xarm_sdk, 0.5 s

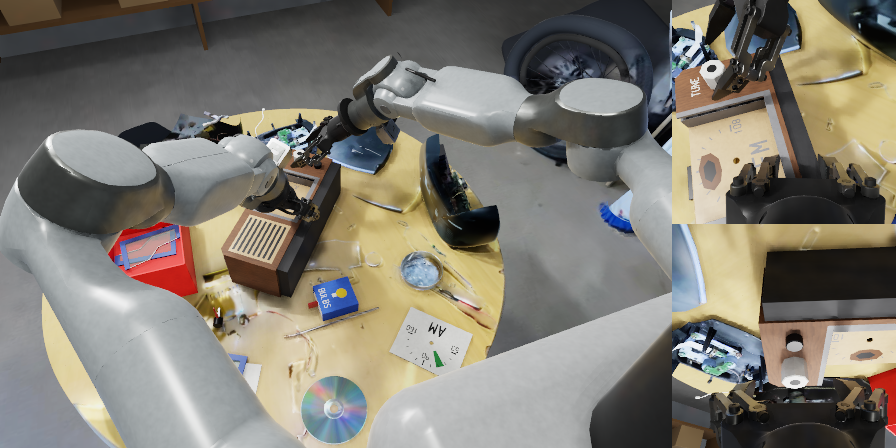R 773 9 132, 44 53 -73, -77 63 0, 89. L 630 36 98, 30 -43 -85, -82 -57 0, 45. Camera -6 195 891, 58 -20 -79, -33 -94 0
right.set_servo_cartesian([773.1, 8.9, 132.1, -179.9, 43.2, -129.3])
right.set_gripper_position(843)
left.set_servo_cartesian([630.1, 35.7, 97.9, 179.8, -31.5, -55.3])
left.set_gripper_position(429)

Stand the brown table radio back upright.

right.set_servo_cartesian([770.3, 10.8, 101.8, -179.9, 42.9, -128.9])
right.set_gripper_position(850)
left.set_servo_cartesian([630.4, 30.9, 98.8, 180.0, -32.1, -55.7])
left.set_gripper_position(0)
